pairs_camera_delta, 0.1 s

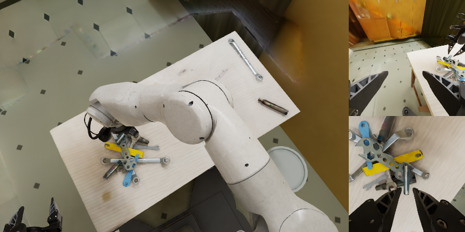R -178 47 948, 0 32 95, -83 -52 18, 28. L -399 267 759, -24 -58 78, 96 -24 12, 82. Camera 972, 0 -33 -95

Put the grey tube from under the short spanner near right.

R: position x=+1 y=+2 z=+4 rotation rx=+0.0 ry=-0.1 rz=-0.1 grip=+1
